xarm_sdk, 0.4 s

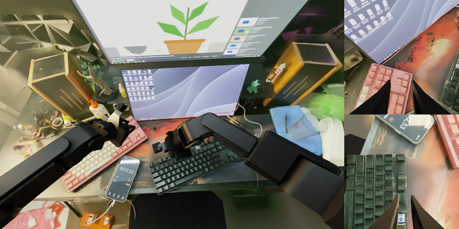R 391 43 72, -13 48 -87, 94 35 5, 17. L 474 182 150, 55 -42 -72, -62 -78 -2, 31. Base. Camera 218 24 655, 51 0 -86, -1 -100 -1
right.set_servo_cartesian([391.1, 42.8, 72.2, 176.4, -29.8, 112.0])
right.set_gripper_position(149)
left.set_servo_cartesian([473.6, 182.1, 150.2, -178.3, -43.9, -39.6])
left.set_gripper_position(267)
base.move(0.0, 0.0, 0.0)

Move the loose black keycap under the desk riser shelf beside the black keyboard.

right.set_servo_cartesian([405.4, 10.9, 88.5, 175.1, -31.4, 103.6])
right.set_gripper_position(254)
left.set_servo_cartesian([483.2, 130.1, 122.8, -178.5, -48.6, -37.3])
left.set_gripper_position(278)
